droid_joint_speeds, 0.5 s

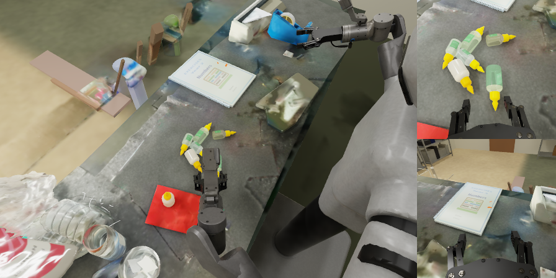R joints -18 22 58 -114 13 36 72, 370 -424 188, 88 39 -28, 41 -91 -1, 72. L joints 12 50 -6 -126 -26 48 -46, 368 169 75, 44 -64 -63, -82 -58 2, 56. Camera 201 427 761, 30 -44 -84, -83 -56 0

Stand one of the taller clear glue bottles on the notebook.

[0.00, 0.00, 0.00, 0.00, 0.00, 0.00, 0.00, 0.00, -0.21, 0.01, 0.24, -0.02, 0.04, 0.09, 0.02, 0.22]
